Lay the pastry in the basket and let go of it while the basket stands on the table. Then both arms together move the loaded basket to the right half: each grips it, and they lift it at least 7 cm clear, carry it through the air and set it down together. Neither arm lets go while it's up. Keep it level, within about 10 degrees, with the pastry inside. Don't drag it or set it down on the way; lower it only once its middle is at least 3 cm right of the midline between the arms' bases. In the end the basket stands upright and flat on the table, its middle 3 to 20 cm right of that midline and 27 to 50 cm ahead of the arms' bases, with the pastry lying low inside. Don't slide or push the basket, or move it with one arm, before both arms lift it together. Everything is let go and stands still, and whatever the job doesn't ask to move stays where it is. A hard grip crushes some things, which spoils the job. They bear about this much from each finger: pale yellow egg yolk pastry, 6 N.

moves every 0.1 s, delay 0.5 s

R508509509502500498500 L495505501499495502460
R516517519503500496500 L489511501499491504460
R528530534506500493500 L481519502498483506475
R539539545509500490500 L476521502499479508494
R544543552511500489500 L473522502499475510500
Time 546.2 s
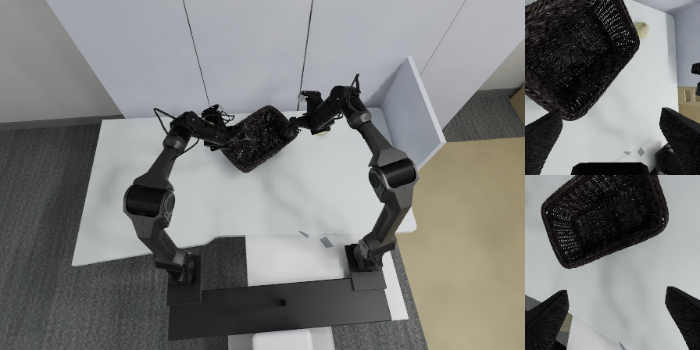C563 R532709400457590512588537531100 L483710393559577525580441494100

R546544553511499488500 L471522503499474510500
R546543554511499488500 L471523503499474510500
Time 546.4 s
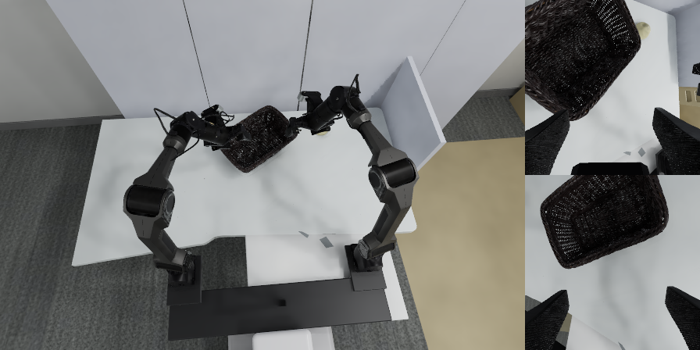C563 R533710401458590512588537531100 L482711393557578525581442496076

R546540555512499489500 L470523503500474510500
R545537556513499489500 L471522503500474510500
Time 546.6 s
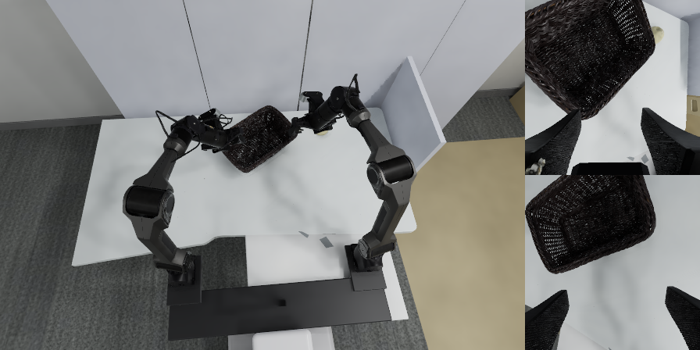C563 R539717408463591515589531532100 L478717393549582529584446508061

R545536556513499489500 L472521503500474510500
R538529549511499490500 L476517503501478509500
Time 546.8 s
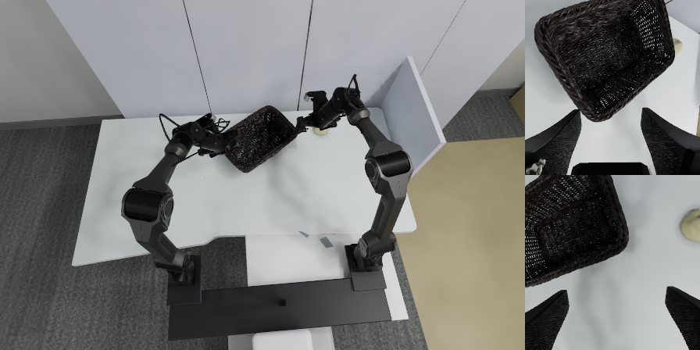C563 R546726416469593519591524533100 L473721393539586534585453522061

R533523542510500491500 L480516503500482507500
R520510527508500494500 L489511502500490504500
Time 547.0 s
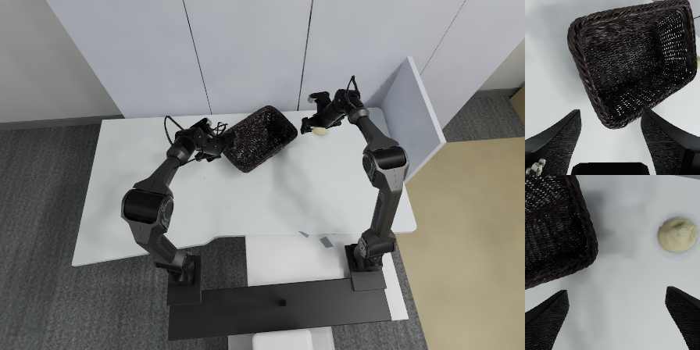C563 R553735424474594523592517535100 L468727393528589537584459535061

R510499516506499497500 L496506501500496502500
R504493510504499499500 L500502500
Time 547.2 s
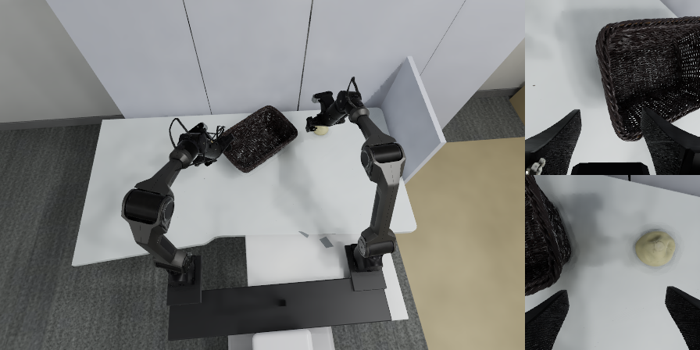C563 R560742433479594528593510536100 L463730393517590539580464548061

R502492509504499499500 L502501500
R502493507503500500500 L502501500
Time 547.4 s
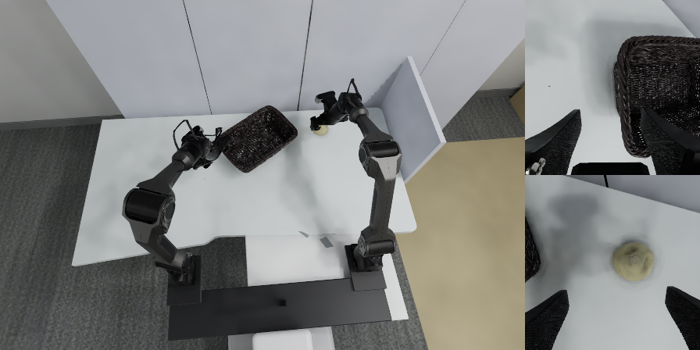C563 R565748439484593532593504536100 L459733393508591541575468557061

R502494506 L502501500
R502495505
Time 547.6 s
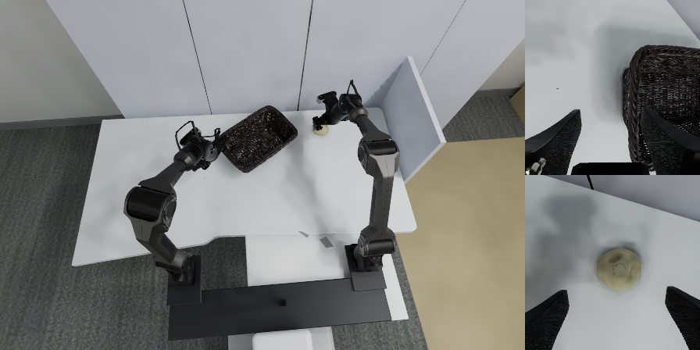C563 R567751441485593533593501536100 L458734394505591540573469561061

R501496503
R501498502
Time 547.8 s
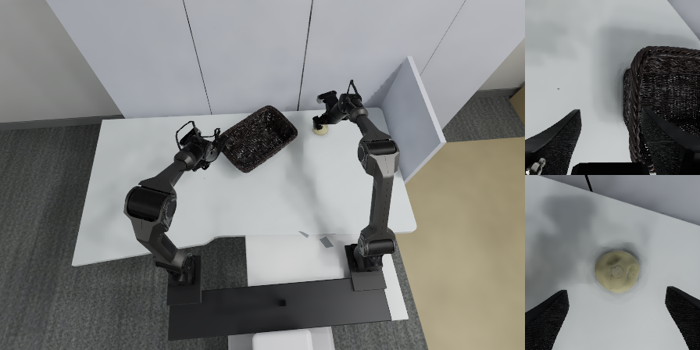C563 R567750442485593534593501537100 L458734394505591540574470560061

hold
hold
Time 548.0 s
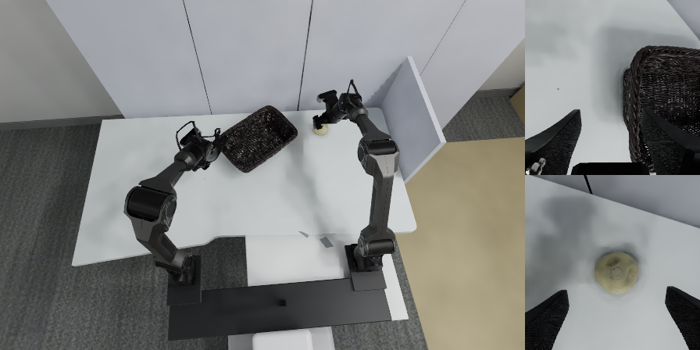C563 R567749443485593535593501537100 L458734394505591541574470560061

hold
hold
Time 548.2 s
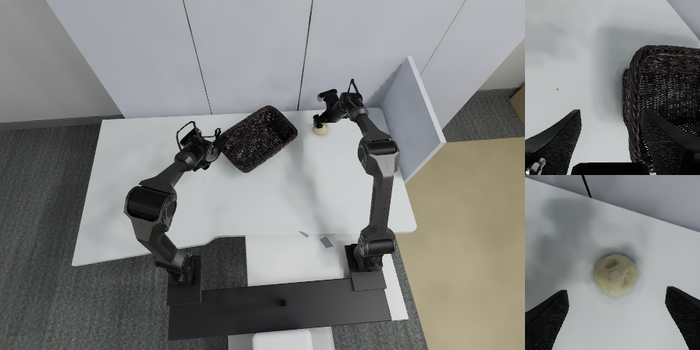C563 R567749443485592536593500537100 L458734394505591541574470560061

hold
R498512503500500500483
R496523506500500500483
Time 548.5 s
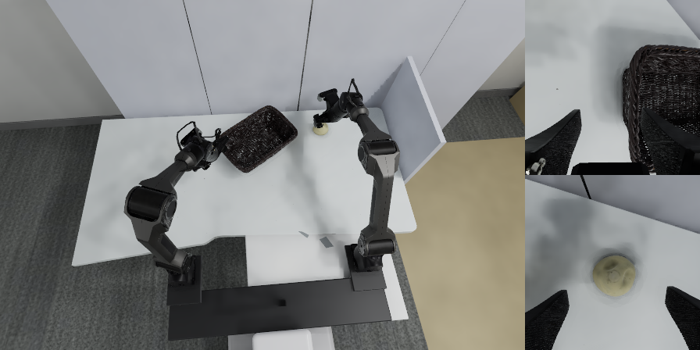C563 R567748444485592536593500537100 L458734394505591541574469560061

R495535508500500500492
R494542509
R495535507
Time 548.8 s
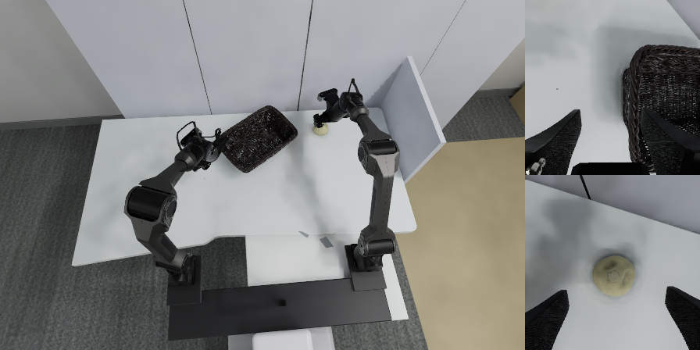C563 R567748444485592536593500537100 L458734394505591541574469560061

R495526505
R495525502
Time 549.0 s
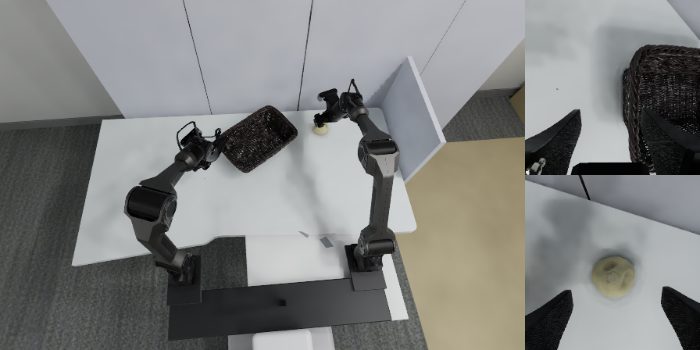C563 R567751445486592537593500537084 L458734394505591541574469560061

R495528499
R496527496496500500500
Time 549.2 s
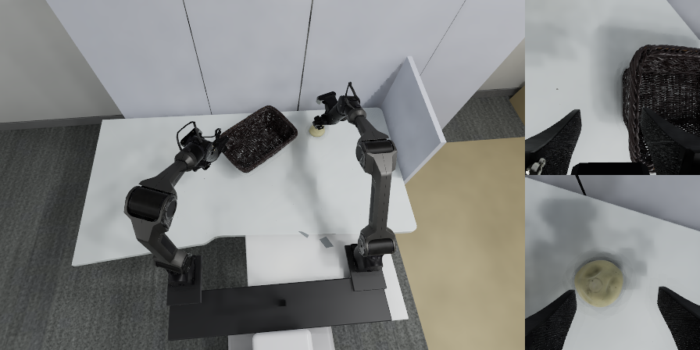C563 R567758446486592536593500536084 L458734394505591541574469560061

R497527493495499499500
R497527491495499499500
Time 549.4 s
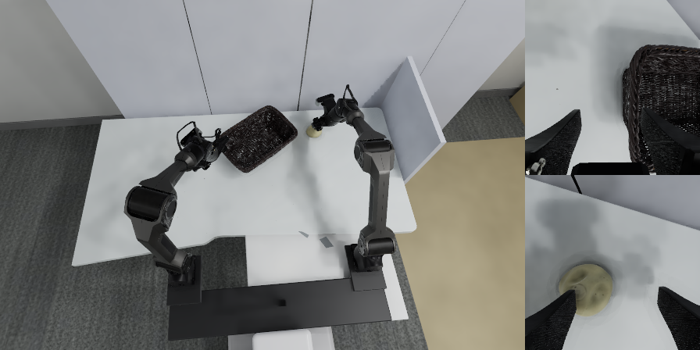C563 R567759448486591538593499536084 L458734394505591541574469560061

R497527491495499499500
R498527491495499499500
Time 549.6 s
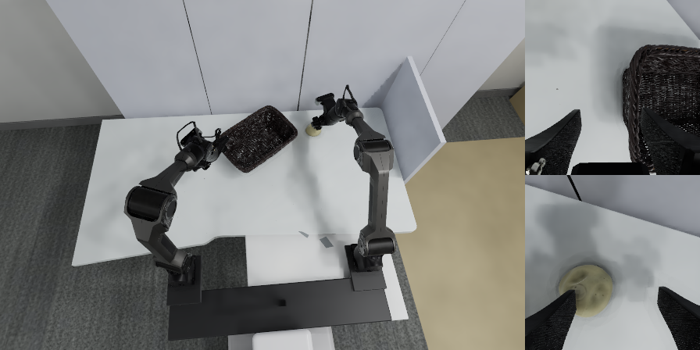C563 R566759450485590541593499536084 L458734394505591541574469560061

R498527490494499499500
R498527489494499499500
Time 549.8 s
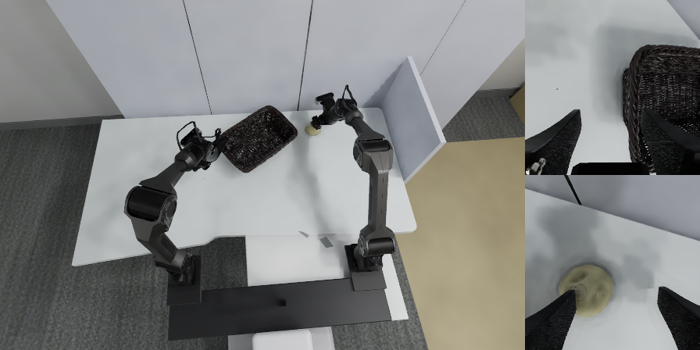C563 R566759450485590541593499536084 L458734394505591541574469560061

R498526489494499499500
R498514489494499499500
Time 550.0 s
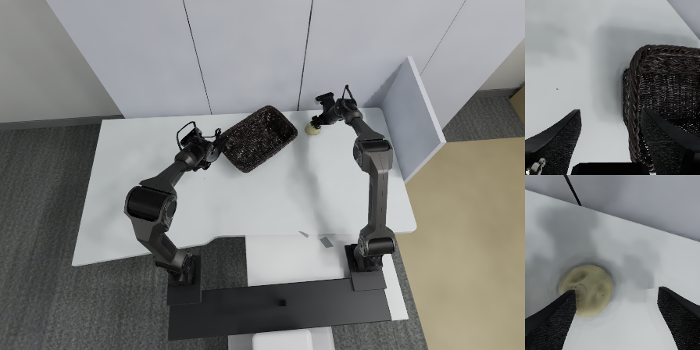C563 R566759451485590542593499536084 L458734394505591541574469560061

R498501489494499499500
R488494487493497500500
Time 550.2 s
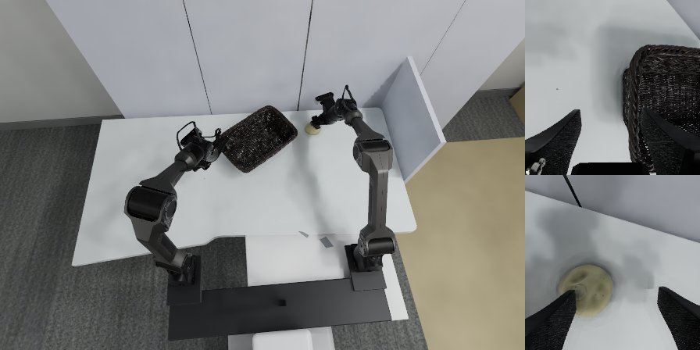C563 R566759451485590542593499536084 L458734394505591541574469560061

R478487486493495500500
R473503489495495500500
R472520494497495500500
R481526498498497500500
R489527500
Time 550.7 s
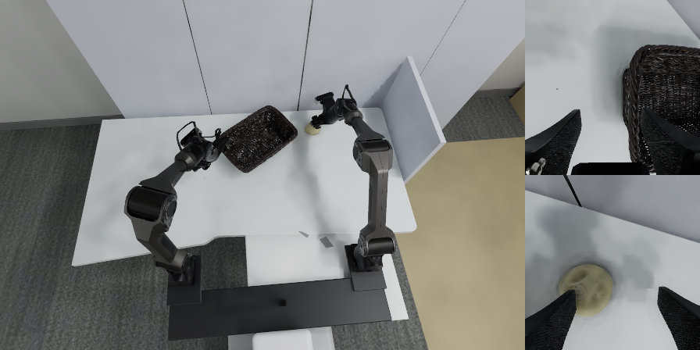C563 R566759450485590541593499536084 L458734394505591541574469560061

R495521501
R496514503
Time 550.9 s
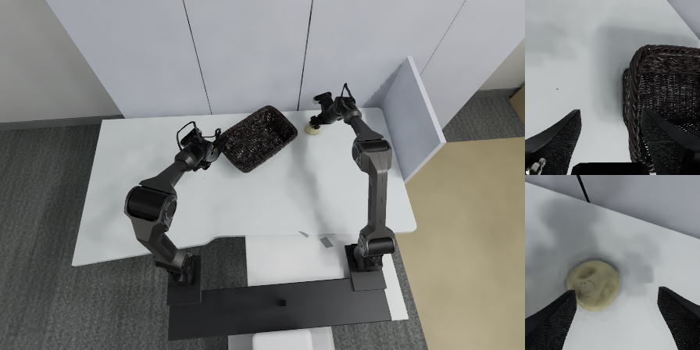C563 R563758449484591537592500539084 L458734394505591541574469560061

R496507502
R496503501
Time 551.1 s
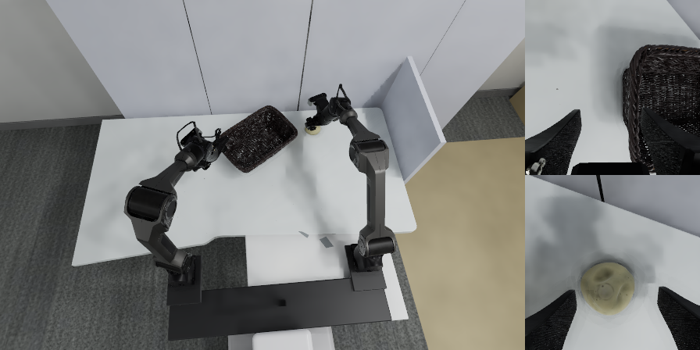C563 R559760448483592536591500541084 L458734394505591541574469560061

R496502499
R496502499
